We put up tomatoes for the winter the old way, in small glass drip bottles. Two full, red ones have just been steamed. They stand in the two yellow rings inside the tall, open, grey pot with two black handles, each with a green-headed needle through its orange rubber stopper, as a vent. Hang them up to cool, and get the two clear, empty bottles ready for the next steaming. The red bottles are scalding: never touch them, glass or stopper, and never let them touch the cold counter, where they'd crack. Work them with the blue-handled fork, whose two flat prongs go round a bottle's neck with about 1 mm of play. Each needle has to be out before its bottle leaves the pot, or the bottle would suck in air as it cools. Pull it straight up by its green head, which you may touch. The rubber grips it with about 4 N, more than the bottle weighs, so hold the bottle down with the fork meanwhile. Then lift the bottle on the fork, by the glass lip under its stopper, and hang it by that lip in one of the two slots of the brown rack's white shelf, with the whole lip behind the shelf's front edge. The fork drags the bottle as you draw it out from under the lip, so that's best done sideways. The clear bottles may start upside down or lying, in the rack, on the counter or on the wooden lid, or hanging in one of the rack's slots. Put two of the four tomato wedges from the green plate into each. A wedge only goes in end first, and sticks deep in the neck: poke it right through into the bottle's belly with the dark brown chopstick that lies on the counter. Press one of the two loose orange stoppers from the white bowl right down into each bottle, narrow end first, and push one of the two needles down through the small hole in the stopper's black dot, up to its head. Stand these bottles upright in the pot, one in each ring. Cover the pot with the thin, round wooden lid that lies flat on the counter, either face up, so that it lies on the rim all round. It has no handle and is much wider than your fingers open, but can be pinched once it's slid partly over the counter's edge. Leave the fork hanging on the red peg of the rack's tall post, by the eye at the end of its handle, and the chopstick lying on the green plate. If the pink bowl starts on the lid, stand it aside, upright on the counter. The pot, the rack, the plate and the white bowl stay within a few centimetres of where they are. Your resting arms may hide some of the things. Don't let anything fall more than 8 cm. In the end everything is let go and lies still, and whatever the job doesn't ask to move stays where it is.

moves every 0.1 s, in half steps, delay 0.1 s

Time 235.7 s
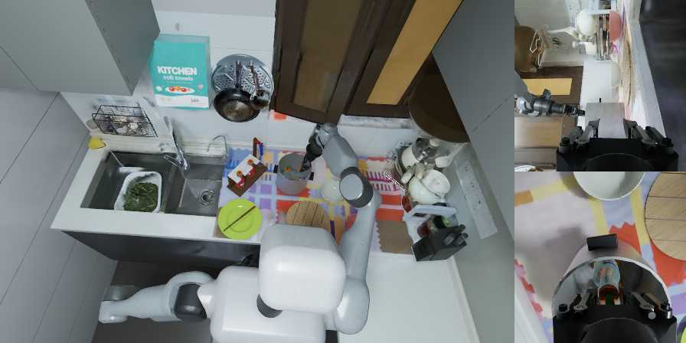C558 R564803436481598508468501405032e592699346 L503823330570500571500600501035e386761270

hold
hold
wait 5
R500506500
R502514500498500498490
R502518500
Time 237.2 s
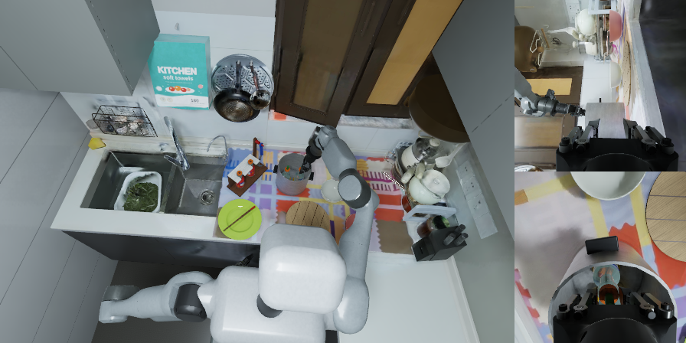C558 R564807436481598507467500406032e591703347 L503823330570500571500600501035e386761270

R500508498
R500508500
R500510500
R500508500e508514499
R500508498e508512499
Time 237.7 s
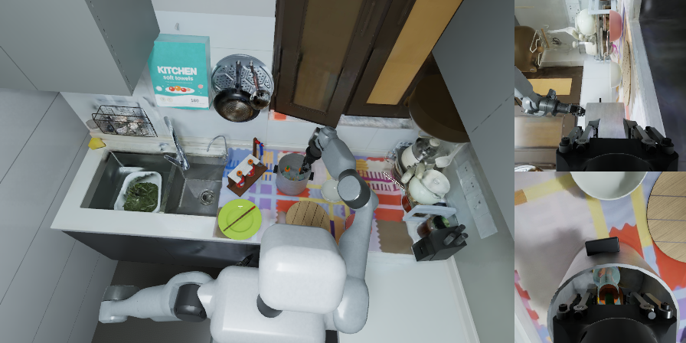C558 R564808436481598507467500405032e591705347 L503823330570500571500600501035e386761270

R500508498
R500506498
hold
hold
R498506500
R498512500
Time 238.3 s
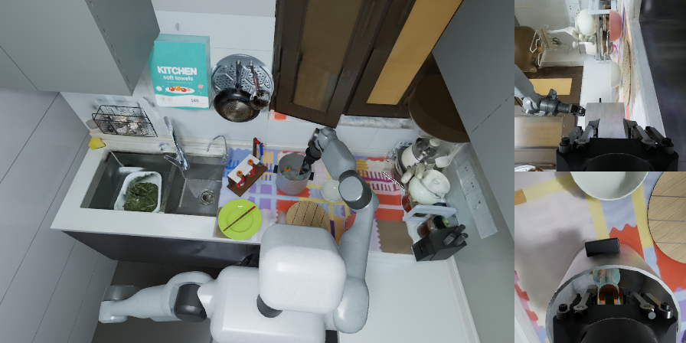C558 R564809435481598507467500406032e592706347 L503823330570500571500600501035e386761270

R498512500
R498506500
R498506502
R498508502
R498510500
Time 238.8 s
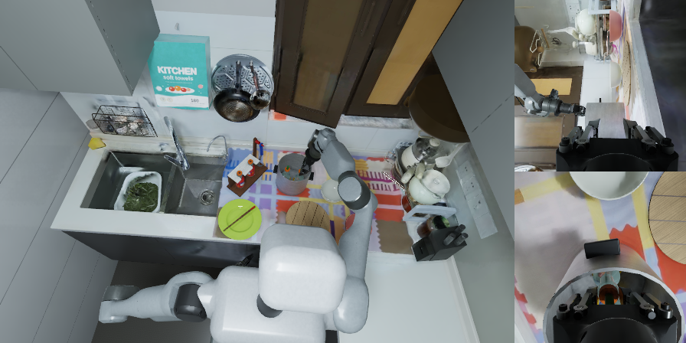C558 R564812435481598507467500406032e592707347 L503823330570500571500600501035e386761270

R498508500
R498504502500500500514
R498500502500500500511
R498500500500500500508
hold
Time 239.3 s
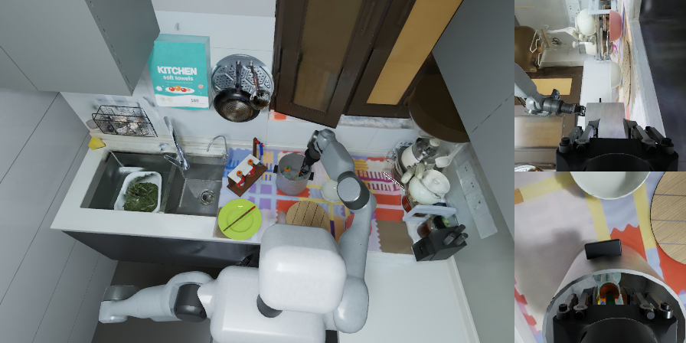C558 R564813436482598507467501406042e592707347 L503823330570500571500600501035e386761270

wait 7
R498474500
R498446500
R496414502502496500528
R494402501502492498528
R514424484502484496519
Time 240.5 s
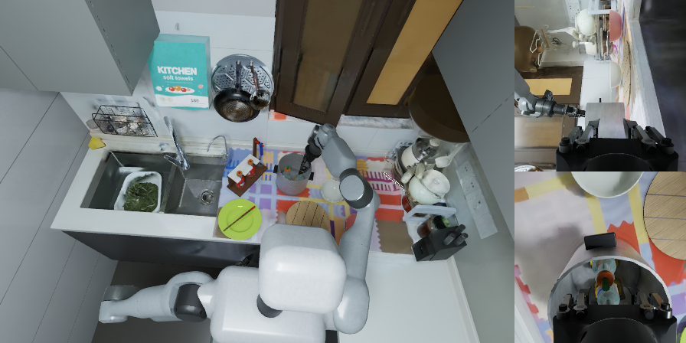C558 R562799435481598506469500405064e593700345 L503823330570500571500600501035e386761270

R534450466501478494506
R553474451499478494500
R557480451502478496500
R557490451501478494500
R556496449501478494500
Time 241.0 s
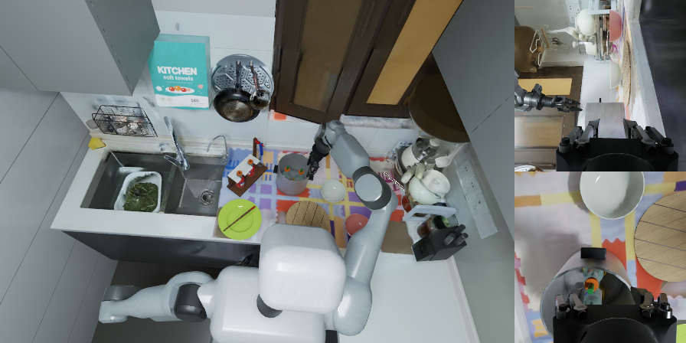C558 R572792425485599504490502401070e602689339 L503823330570500571500600501035e386761270

R552508449499478494500
R553516451500478496500
R549530456500478496500
R547540458499478494500e524490481
R540550461499478494500e515494488
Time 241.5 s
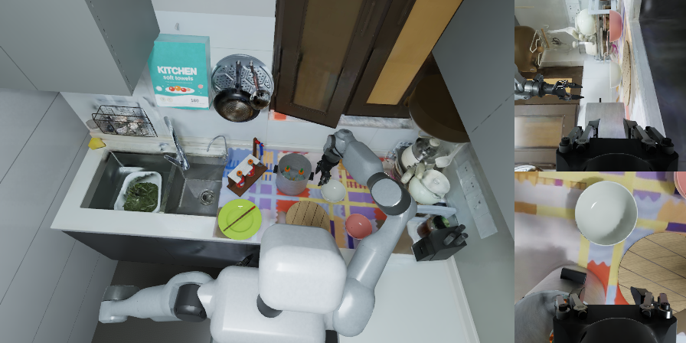C558 R583797414488599502511503401070e610686333 L503823330570500571500600501035e386761270

R536554463501478494500
R534556466499478494500
R532558466499478494500
R532560466499478494500
R532562462497478494500
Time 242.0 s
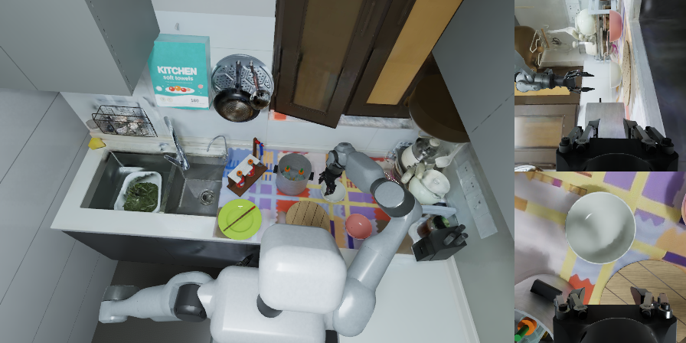C558 R591810406493600501532504405070e613687332 L503823330570500571500600501035e386761270

R532562466499478494500
R530560466499478494500
R521538473498488496500
R517532478498490498500
R518534482500486498500
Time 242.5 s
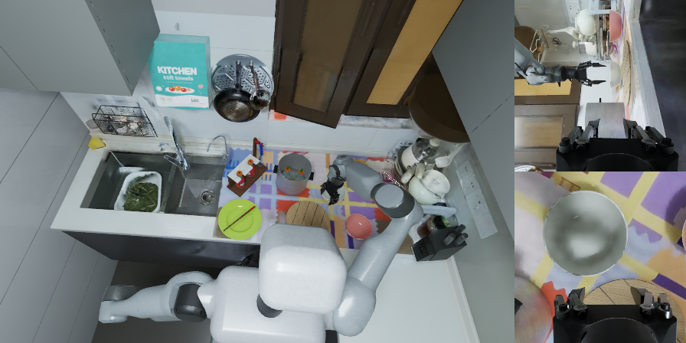C558 R596822401496600501547503412070e615690332 L503823330570500571500600501035e386761270

R521538477498488496500e487498510
R516526482498492496500e481492510
R513520488500494496500
R505518495500494498500
R507520493
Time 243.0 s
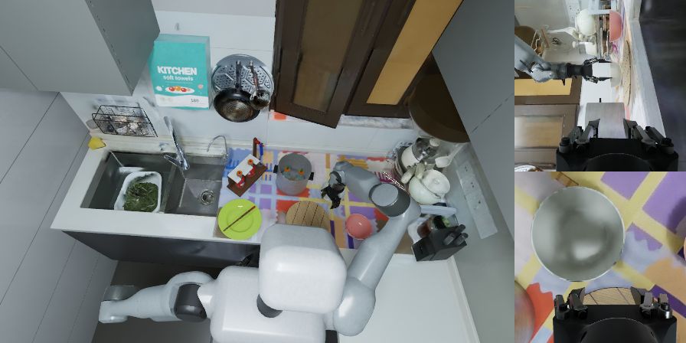C558 R599828398498600501553502415070e613690333 L503823330570500571500600501035e386761270

R507518495500496498500e479496513
R507514495e477492511
R507508495500496496500
R504508498
R504510498498496498500
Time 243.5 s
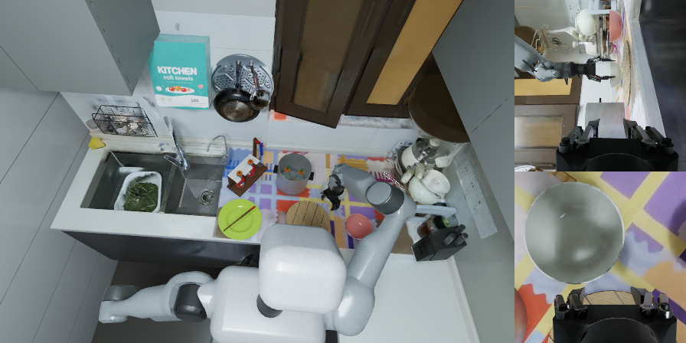C558 R599831398499600501555502417070e610690335 L503823330570500571500600501035e386761270

R505512495
R506508497
R506504497e489494505
R506502497e488492503
R506498499
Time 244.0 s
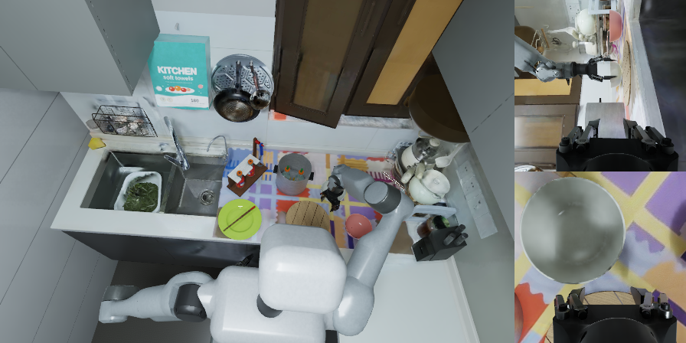C558 R600833397499600500556500417070e609691336 L503823330570500571500600501035e386761270

hold
hold
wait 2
R502512496
R502520496
R501524494
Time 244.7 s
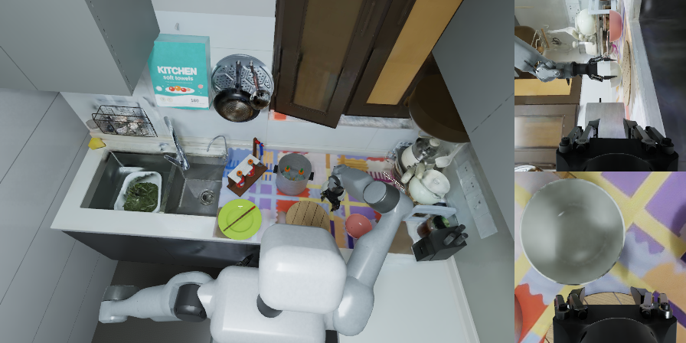C558 R600834396499600500556500417070e608691336 L503823330570500571500600501035e386761270

R503520496
R504516498502500500500
R504512500e485498508
R504512498e483498510
R504508498
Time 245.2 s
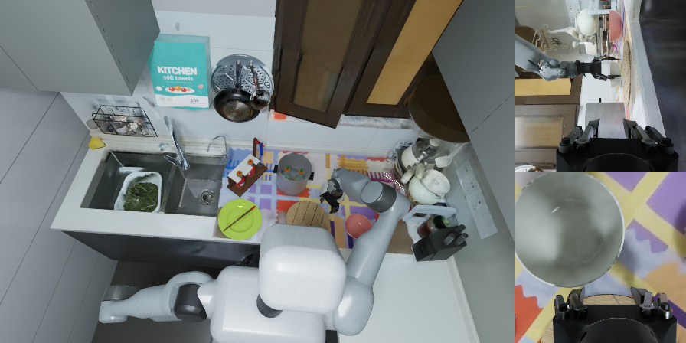C558 R600838396499600501556501417070e607692338 L503823330570500571500600501035e386761270

R500508500
R502510500
R502510500
R502506502
R502504500
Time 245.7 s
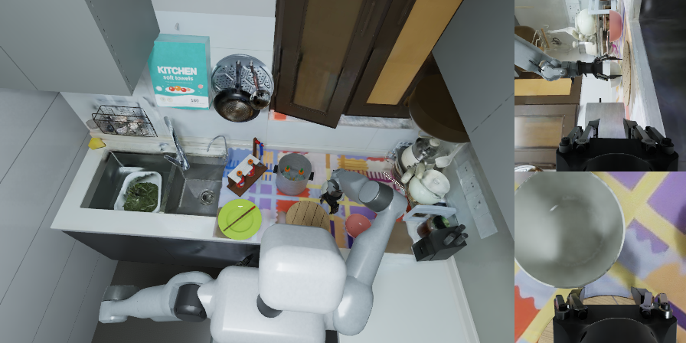C558 R600839396499600501556501417071e606692338 L503823330570500571500600501035e386761270

R502504500
R502504500
R502504500
R502504500
R502504498
R502504498
R502504498
R502504498
R502504498
R502504498
R502504498
R495502495
R489502489
R480502484
R471502479
R467502476
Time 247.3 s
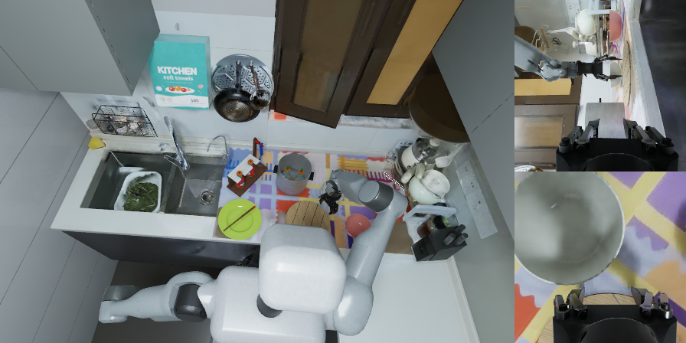C558 R598839395500600502556501417071e605691338 L503823330570500571500600501035e386761270

R465502474
R456502469
R500500500500500500500
R500500500500500500500
R522502513
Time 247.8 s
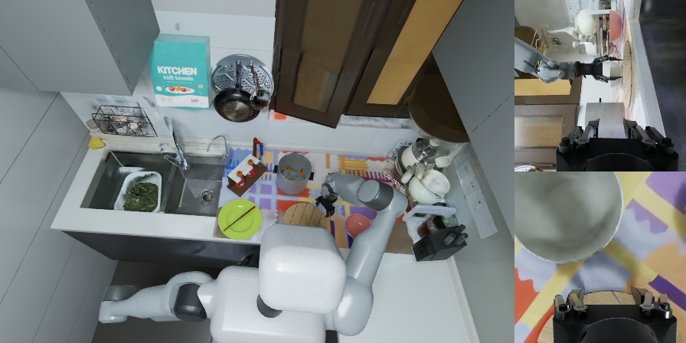C558 R594839392501600502556501417071e605690338 L503823330570500571500600501035e386761270

R517500510
R510500503
R504500498
R504500498
R501500494500502498500
R499498488500502496500
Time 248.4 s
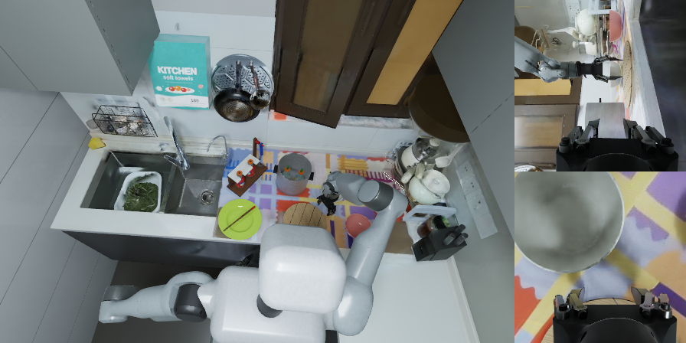C558 R596839394501600503555502416071e604690338 L503823330570500571500600501035e386761270

R490498483501500492500
R482498484505500489500
R474498483507498491500
R474498483505498491500
R471498479503498494500
